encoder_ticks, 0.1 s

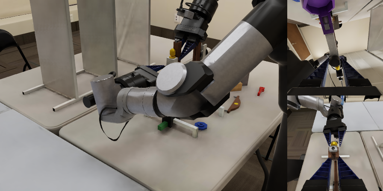R joints -81 -55 69 -100 -110 46 -128, 381 53 266, 0 75 -67, 100 1 0, 20. L joints -33 41 -19 -55 137 89 27, 381 109 233, 2 -100 -5, 98 1 18, 45. Camera -206 912 640, 58 -68 -45, -76 -65 0
1123,1422,2831,907,791,2570,595,20,1669,2509,1830,1427,3608,3058,2360,45

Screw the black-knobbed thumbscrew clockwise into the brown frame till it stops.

1123,1422,2831,907,791,2570,595,0,1667,2512,1832,1439,3609,3069,2362,45
